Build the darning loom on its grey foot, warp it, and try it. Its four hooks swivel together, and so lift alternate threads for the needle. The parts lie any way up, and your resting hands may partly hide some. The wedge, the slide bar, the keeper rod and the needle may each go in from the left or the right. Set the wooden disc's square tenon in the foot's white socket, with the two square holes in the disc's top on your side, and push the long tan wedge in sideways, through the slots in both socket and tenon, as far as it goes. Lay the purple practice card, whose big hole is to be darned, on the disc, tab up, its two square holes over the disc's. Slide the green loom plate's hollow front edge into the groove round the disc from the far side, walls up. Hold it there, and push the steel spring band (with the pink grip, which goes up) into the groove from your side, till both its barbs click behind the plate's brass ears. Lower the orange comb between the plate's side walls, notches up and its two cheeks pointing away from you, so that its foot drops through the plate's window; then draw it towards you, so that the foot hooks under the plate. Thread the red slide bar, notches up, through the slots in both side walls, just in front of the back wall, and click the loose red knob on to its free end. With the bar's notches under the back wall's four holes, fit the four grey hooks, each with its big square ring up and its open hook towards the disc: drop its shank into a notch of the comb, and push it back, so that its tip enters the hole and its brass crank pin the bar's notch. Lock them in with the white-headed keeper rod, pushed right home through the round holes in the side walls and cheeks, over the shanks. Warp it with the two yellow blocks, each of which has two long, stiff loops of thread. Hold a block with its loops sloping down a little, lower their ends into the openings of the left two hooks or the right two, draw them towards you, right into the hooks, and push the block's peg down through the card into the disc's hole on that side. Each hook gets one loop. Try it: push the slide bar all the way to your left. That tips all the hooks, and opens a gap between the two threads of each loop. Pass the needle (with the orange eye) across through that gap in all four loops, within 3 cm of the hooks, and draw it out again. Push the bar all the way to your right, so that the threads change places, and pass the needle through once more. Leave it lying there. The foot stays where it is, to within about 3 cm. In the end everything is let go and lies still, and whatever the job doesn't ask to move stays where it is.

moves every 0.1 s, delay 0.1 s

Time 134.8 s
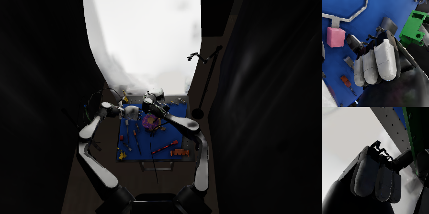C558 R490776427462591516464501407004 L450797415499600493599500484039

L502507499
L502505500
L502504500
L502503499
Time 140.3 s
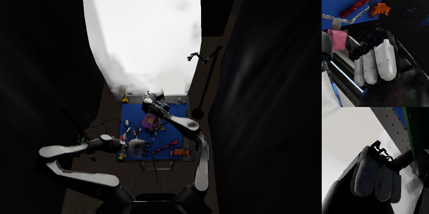C558 R490776427462591516464501407004 L467778348506599485596491474021

L502507503504502503490
L501507503503502504490
L501506503503502503490
L502503502
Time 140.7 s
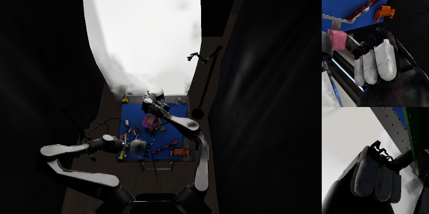C558 R490776427462591516464501407004 L468780349502599490596495472021

L501502500
hold
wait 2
L500500503501501501490
L500500506501501502490
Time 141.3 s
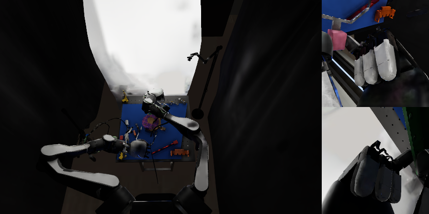C558 R490776427462591516464501407004 L468781349501600491596497471021

L501498509502501502490
L502498508
L503499507
L502500507
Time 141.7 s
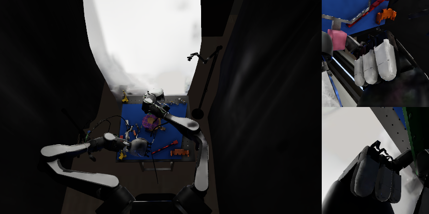C558 R490776427462591516464501407004 L468780352499600492595499470021

L502500506
L502500504
L502500502
hold
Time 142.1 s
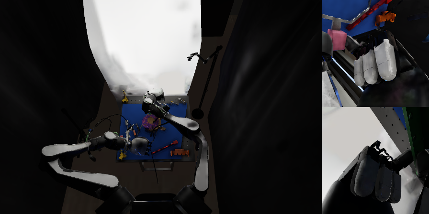C558 R490776427462591516464501407004 L469780353499600492595499470021

hold
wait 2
L501499502
L502498503
L502498504
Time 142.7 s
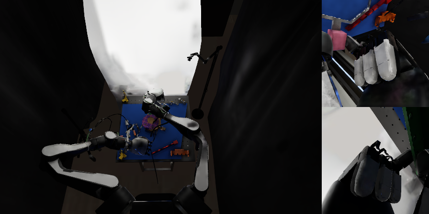C558 R490776427462591516464501407004 L469780354499600492595499470021

L502499503
L501499503
L501499504
L502499504
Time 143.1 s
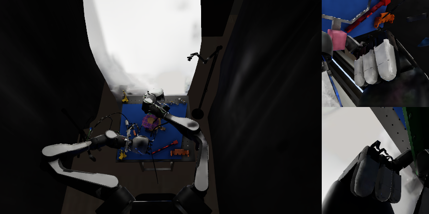C558 R490776427462591516464501407004 L469780355499600492595499470021

L502500504
L502500502
hold
hold
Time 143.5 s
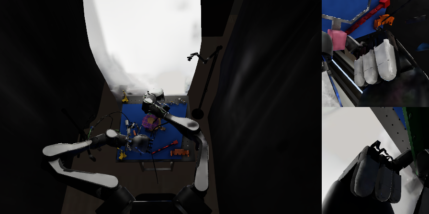C558 R490776427462591516464501407004 L470780356499600492595499470021

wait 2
L500500501
hold
L503501508
L505501514
L507500519
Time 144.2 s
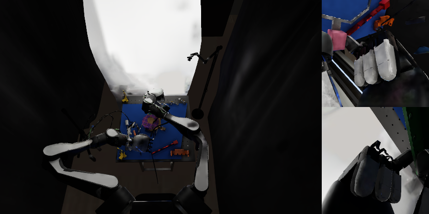C558 R490776427462591516464501407004 L471780359498600492595499470021

L507500521
L505500515
L504500513
L505500512
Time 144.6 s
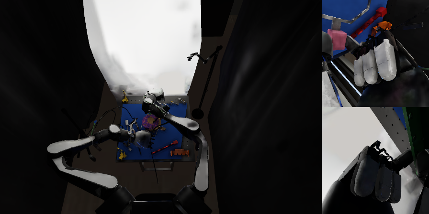C558 R490776427462591516464501407004 L473780364499600492595499469021

L504500513
L503500511
L503500509
L503500508
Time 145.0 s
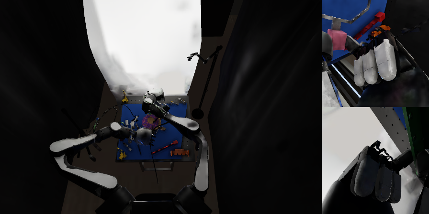C558 R490776427462591516464501407004 L474780368499600492595499469021

L502500508
L502500507
L502500506
L502500504
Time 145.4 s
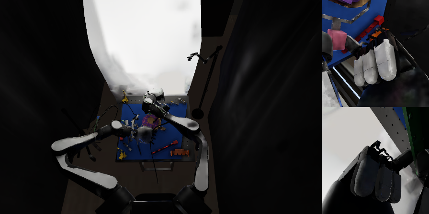C558 R490776427462591516464501407004 L475780371499600493595499470021

L501500502
hold
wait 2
R499500499 L502499506
R498501499 L503498510501500500490
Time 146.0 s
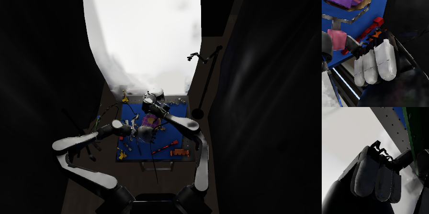C558 R490776427462591516464501407004 L475780371498600492595499469021

R498501499 L503498509
R498501499 L502498509
R498501499 L502499509502499500490
R498501499 L503499510
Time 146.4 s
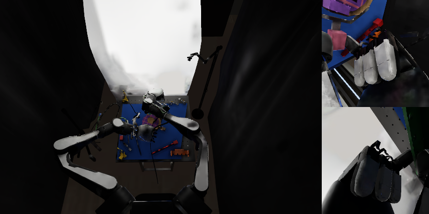C558 R490776427462591516464501407004 L476780373498600492595499469021

R498501499 L502499510
R498501499 L501499511
L502498512
L502498512503499501490
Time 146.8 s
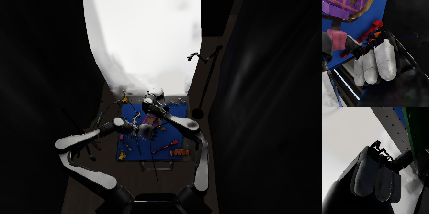C558 R490776427462591516464502407004 L477780374498600491595499468021

R498500499499499500499 L500498511503498501490
R498500498 L499497511503498500490
R499501498 L498497509503498500490
L498498508503498500490
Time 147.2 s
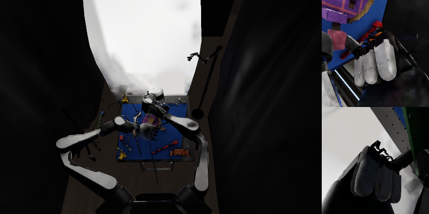C558 R489776427462591516464501407004 L478780375497600491595500468021

L499498508503498500490
L499498508502498500490
L499498508502498500490
L499498507
L499498506
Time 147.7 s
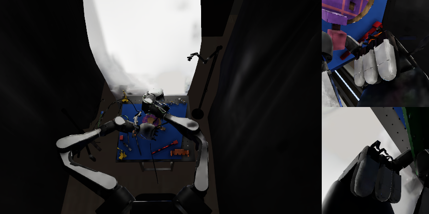C558 R489776427462591516464501407004 L478780376497600493595501469021

L499498503
hold
hold
R501500501500500500522 L500501499500500500520
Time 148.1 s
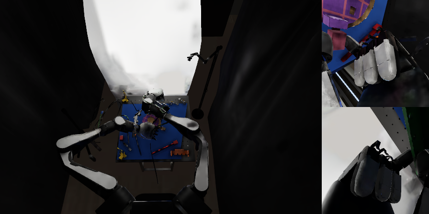C558 R489776427462591516464501407004 L478780377497600493595501469021

R503499503500500500522 L502502498500500500520
R502499503500500500516 L501502498500500500516
R504498505502501500510 L501505492498501500510
R505498505502501499507 L501505490497502500507
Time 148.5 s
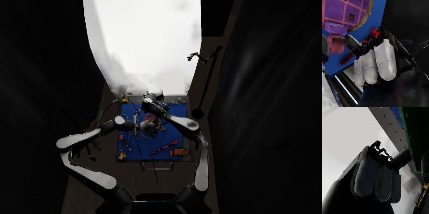C558 R488776426461591514465499406015 L478779380498600497596501472030

R506498506502501499506 L501506489497503501506
R506498506502501499505 L502506489497503501505
R506498506502501499505 L502505489497503501505
R506498506502501499505 L502504491498502501505
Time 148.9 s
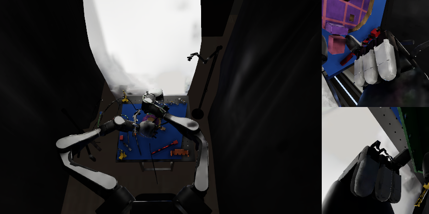C558 R488776426461591514464499407016 L477779379498600496596501472032

R505498504501500499505 L502502494
R503499503 L501501497
R503499502
R502499501
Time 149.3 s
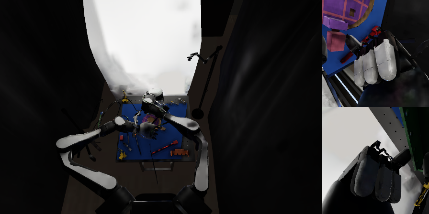C558 R488776426461591514465500406016 L478780378498600495596501471032

hold
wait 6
R500497500 L500497500500500500507
R500493500 L500493500500500500507
R500488500 L500489501500501499508
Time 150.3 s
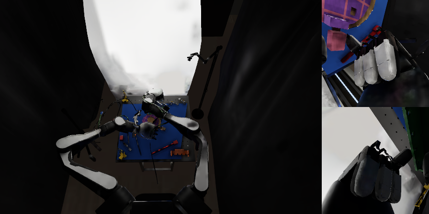C558 R489776426462591514465500406017 L478779377497600494596501471034

R500483501 L500488502500500499507
R499477501 L496488503500503499506
R499473500 L492489505500507497505
R505475488501499502535 L493493507500505498505
